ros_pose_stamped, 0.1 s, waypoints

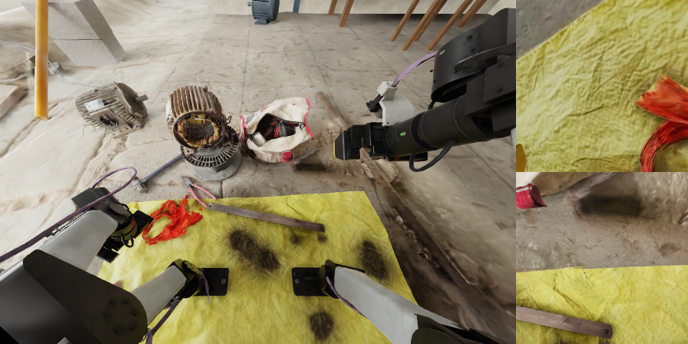R 273 -237 319, 46 3 -89, 2 -100 -2, 94. L 120 437 59, -10 48 -87, 90 -33 -28, 89. Camera 53 7 582, 52 0 -85, 0 -100 0
right_pose: {position: {x: 0.2728, y: -0.2370, z: 0.3192}, orientation: {x: -0.971, y: -0.005, z: -0.238, w: 0.014}}
right_gripper: {position: 0.0944}
left_pose: {position: {x: 0.1201, y: 0.4371, z: 0.0587}, orientation: {x: -0.811, y: -0.527, z: -0.093, w: 0.234}}
left_gripper: {position: 0.0890}

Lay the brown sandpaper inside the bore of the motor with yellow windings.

right_pose: {position: {x: 0.2728, y: -0.2370, z: 0.3193}, orientation: {x: -0.971, y: -0.005, z: -0.238, w: 0.014}}
left_pose: {position: {x: 0.0528, y: 0.4287, z: 0.0755}, orientation: {x: -0.617, y: -0.722, z: -0.121, w: 0.289}}
left_gripper: {position: 0.0902}
